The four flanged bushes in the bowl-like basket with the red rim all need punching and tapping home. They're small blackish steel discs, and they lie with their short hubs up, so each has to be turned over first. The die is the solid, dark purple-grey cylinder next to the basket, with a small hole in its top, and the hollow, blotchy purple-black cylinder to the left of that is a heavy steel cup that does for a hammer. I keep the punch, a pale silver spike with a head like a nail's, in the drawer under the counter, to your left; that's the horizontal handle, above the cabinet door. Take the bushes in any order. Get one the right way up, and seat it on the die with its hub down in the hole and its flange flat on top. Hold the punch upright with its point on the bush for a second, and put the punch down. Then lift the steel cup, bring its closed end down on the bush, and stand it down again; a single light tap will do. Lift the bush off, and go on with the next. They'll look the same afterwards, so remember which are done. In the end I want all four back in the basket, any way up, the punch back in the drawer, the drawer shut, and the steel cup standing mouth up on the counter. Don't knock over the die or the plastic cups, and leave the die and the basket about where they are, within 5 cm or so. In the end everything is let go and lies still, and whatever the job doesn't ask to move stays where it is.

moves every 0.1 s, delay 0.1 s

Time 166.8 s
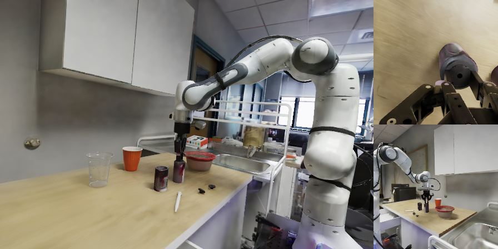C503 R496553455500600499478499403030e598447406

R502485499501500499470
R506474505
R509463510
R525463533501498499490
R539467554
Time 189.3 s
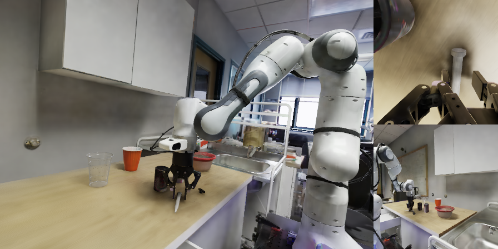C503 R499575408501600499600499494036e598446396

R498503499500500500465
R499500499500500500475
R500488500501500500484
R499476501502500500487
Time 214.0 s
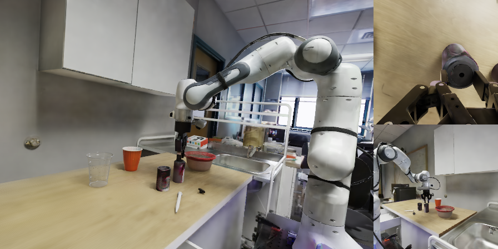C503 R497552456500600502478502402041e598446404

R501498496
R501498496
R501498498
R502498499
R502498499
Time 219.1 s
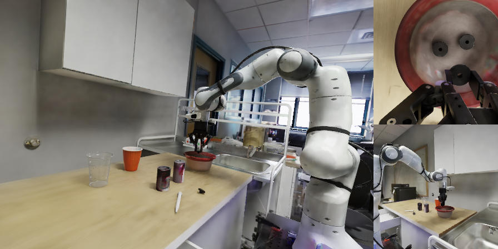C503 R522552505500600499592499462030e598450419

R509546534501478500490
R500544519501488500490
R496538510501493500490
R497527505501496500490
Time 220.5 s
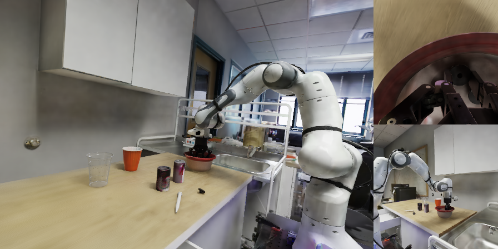C503 R524574515499600499599501485030e593457431

R502503500
R502503500501499499514
R502503500501499499509
R502492500501499499509
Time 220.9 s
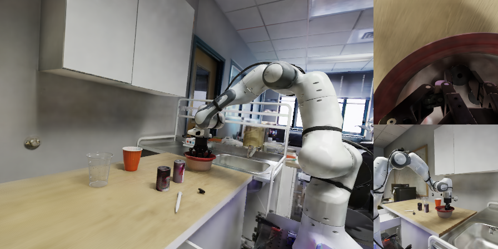C503 R524574515499600499599500485033e593457431

R501480501
R500456501
R501435501
R504425481496503502507
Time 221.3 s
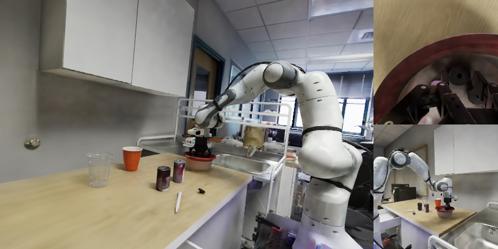C503 R524572515500600500599500486039e594456430

R506424462492506504507
R508441435486511507505
R510458417482514509500
R513477404480516510500
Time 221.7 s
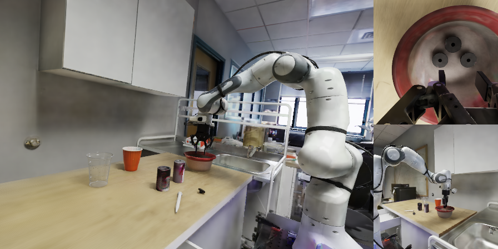C503 R524554506495600493598503480046e599451421

R515488398479517509500
R515495397479517508500
R514498397478517508500
R512503398479516507500
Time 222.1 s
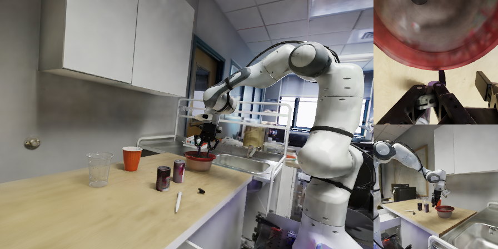C503 R526553479483595473593506464046e606446409

R509507399480516506500
R504512405482514505500
R500517411484512504500
R495519429489509504500
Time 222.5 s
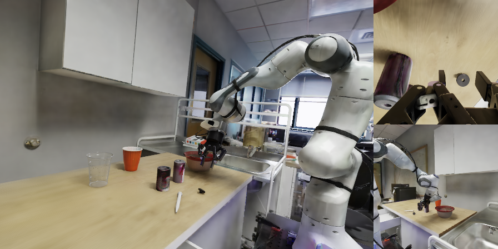C503 R527559451473586456587502451046e611444399

R492521445493507503500
R490515463497505502500
R490509476499503502500
R491501487499502503500
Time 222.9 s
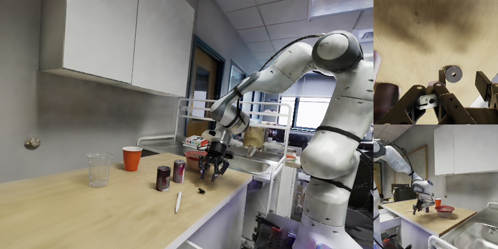C503 R526568435470582451584498446046e612444396

R491495494499502503500
R492492497499501503500
R492491498500501503500
R492491498500501503500
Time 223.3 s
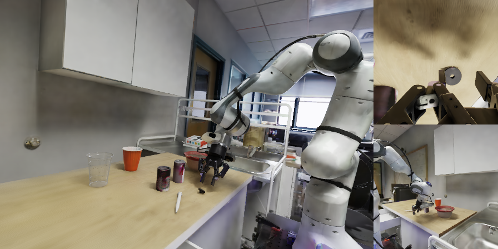C503 R526570433470582451583498445046e611444395

R492491497500501503500
R493492497
R495493498
R497494500
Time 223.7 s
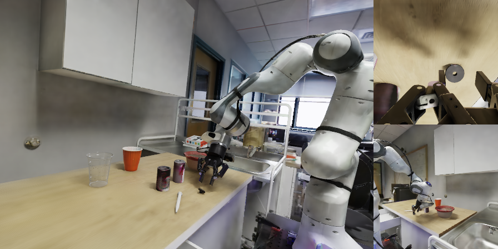C503 R525569433468581451583499444046e612444395

R499495501
R500497501
hold
hold
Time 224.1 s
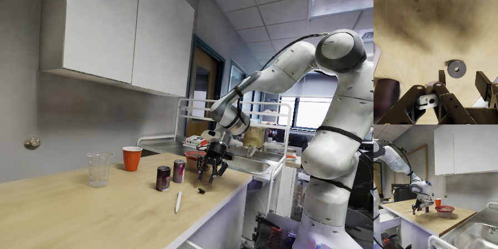C503 R524568433467581452583501444046e612443394

hold
hold
hold
R501501498
R501501498
R501501498
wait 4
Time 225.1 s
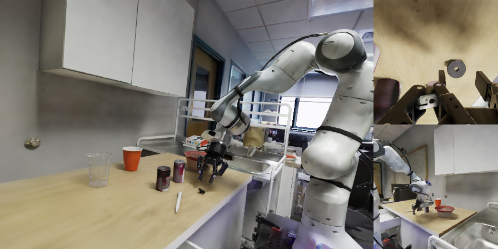C503 R524568433467581452583500444046e612443394

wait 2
R499504498497500502500
R498507496495501503500
R496513493492502505500
R494518490491502505500
R493519490493502504500
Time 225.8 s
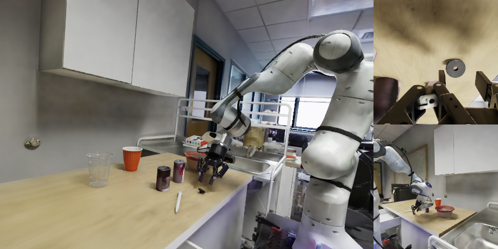C503 R524569431464577448582500443046e611444396

R493518491496501502500
R492514493
R492512495
R494509499
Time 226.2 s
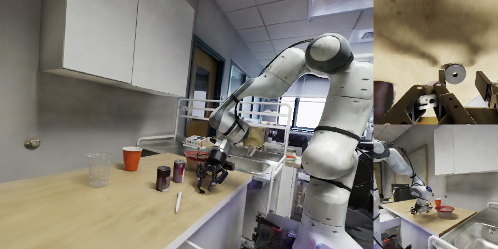C503 R522573427461573444581499442046e608444400

R495507501
R497506503
R497505503
R497505503
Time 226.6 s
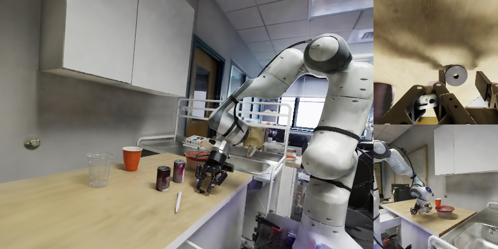C503 R522574426461573444582499442046e608444401

R497504503
R498504502
R498503501
R499501500501500500460
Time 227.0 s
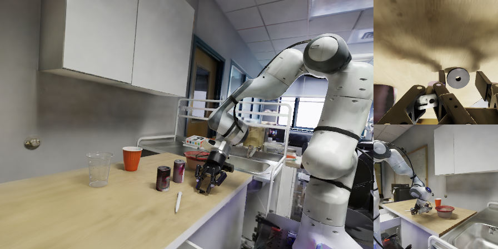C503 R521575427461574445581500442046e607444401

R499500500501500500460
R500499501500500500460
R500499501500500500466
R500489501500500500470
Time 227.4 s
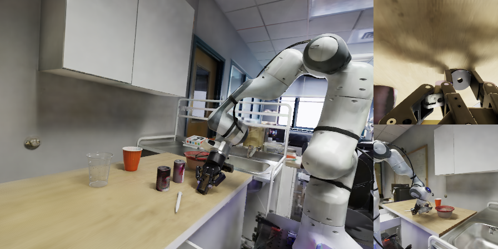C503 R521576427461574445581500442030e607444401

R500480501500500500470
R491462509506500496470
R484446515511500491490
R473434524518500485490
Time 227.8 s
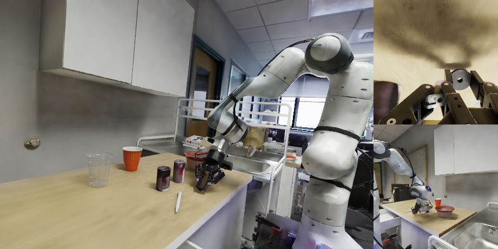C503 R519572429462576448581501442030e608444399

R466428528523500482490
R461431533526500479490
R460438536528501478490
R461451538526502479490
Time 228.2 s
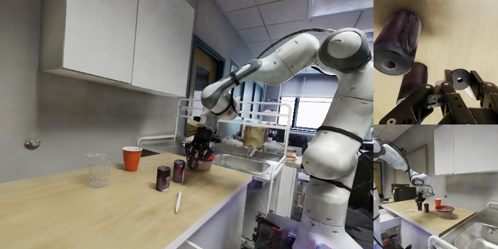C503 R508553438476592469583502444030e611444392

R462463539525503479490
R468485537519503482490
R472502534515504485490
R482514526509504489490
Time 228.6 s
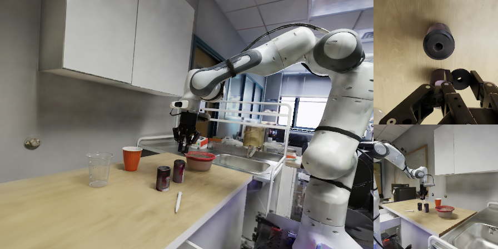C503 R498541446493600495583503445030e606444395

R490518519504504493490
R496511513502503495490
R499503511502503497490
R500498509503503498490
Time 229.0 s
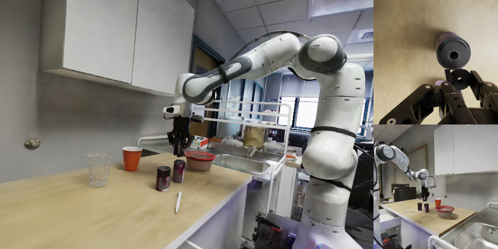C503 R494547449499600499583500444030e600446402

R501496509503503498490
R501496508503503498490
R501497508502503498490
R501498506502502498490
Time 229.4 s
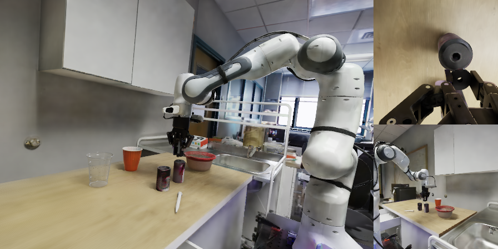C503 R494546451499600500582500443030e599446403

R502499504
R502500502
hold
hold
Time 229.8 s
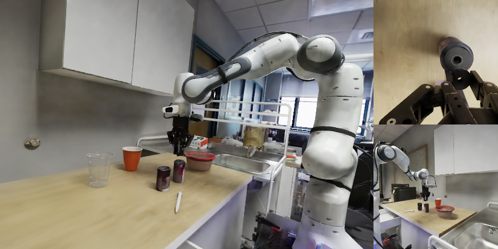C503 R494546452501600501581500442030e599446403

hold
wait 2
R504502505
R507505509
R508510511
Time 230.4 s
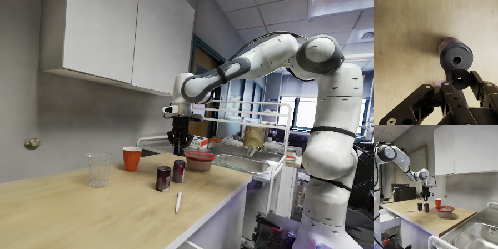C503 R494546452501600501581500442030e599446403

R509514511
R507515508
R505515505
R503511504
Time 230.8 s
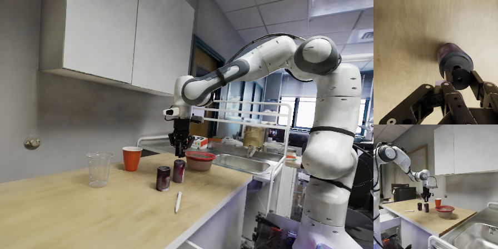C503 R496549454503600500581498441030e598447405

R502507503
R502505503
R502504503501498502490
R502504503501498502490
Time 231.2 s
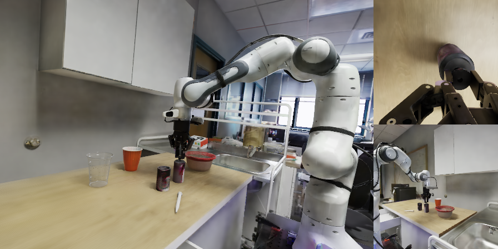C503 R496550454503600500581497441030e598447405

R502504503501498502490
R503503503
R503501502
R503499501
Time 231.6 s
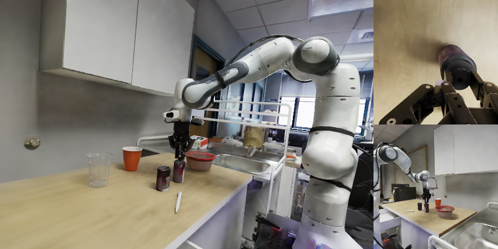C503 R496551455502600501581499442030e598447405

R502498500
R502497499
R502497498
R502498498
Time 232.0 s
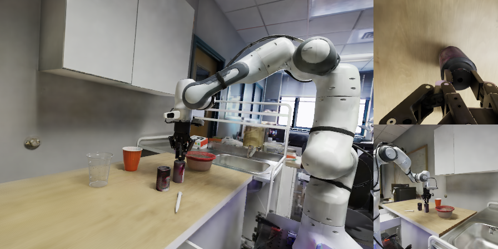C503 R496551455502600501582499442030e598447405

R501499499
hold
hold
hold
